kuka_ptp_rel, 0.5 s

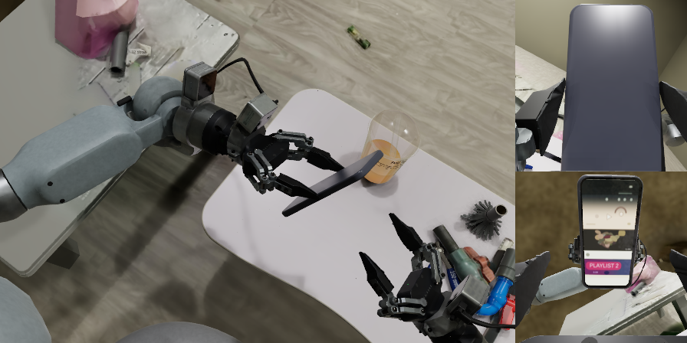R joints -66 61 19 105 58 -14 -59, 373 -14 263, 26 90 34, 88 -7 -48, 92. L joints 49 -41 -7 -95 -72 18 69, 391 75 278, 5 -97 22, -88 6 48, 75. Camera 134 11 930, 31 22 -93, 58 -82 0

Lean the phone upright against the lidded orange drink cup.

R: PTP_REL {A1 5.09, A2 3.42, A3 -3.60, A4 0.72, A5 -1.24, A6 -3.38, A7 4.71}
L: PTP_REL {A1 -0.02, A2 0.02, A3 -0.02, A4 -0.03, A5 -0.01, A6 0.08, A7 -0.04}
L: GRIP(64.6)
